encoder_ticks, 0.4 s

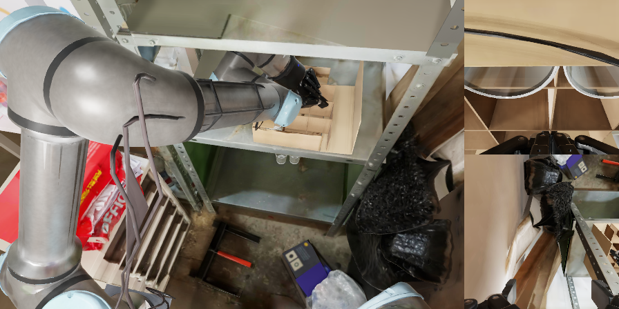R joints 44 -127 110 -95 -69 -42, 376 -370 425, 50 0 -87, 0 100 0, 87. L joints 62 -49 94 -157 -130 56, 628 -65 63, -3 -70 -71, 100 -4 0, 3. Camera 72 -1 751, 46 19 -87, 20 -97 -11
2549,606,3300,966,1260,1571,87,2757,1486,3114,259,571,2689,3

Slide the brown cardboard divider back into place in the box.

2549,606,3300,966,1260,1571,88,2763,1477,3119,274,579,2694,0
